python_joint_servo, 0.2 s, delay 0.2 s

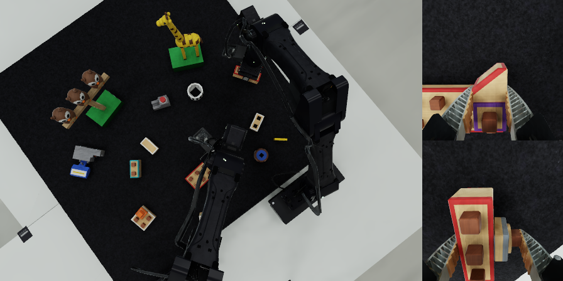R joints -7 140 120 -71 -1 -44, 462 -331 51, -2 3 -100, 59 -81 -4, 58. L joints -52 123 96 -56 -13 -61, 294 -61 66, 25 5 -97, 16 -99 -1, 31. Camera 294 -49 833, 5 -3 -100, -57 -82 0
right.servo_j([-0.125, 2.436, 2.087, -1.241, -0.020, -0.773])
right.gripper.move(0.058)
left.servo_j([-0.910, 2.142, 1.674, -0.975, -0.233, -1.071])
left.gripper.move(0.031)

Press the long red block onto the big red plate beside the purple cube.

right.gripper.move(0.037)
left.servo_j([-0.912, 2.133, 1.662, -0.971, -0.236, -1.073])
left.gripper.move(0.052)
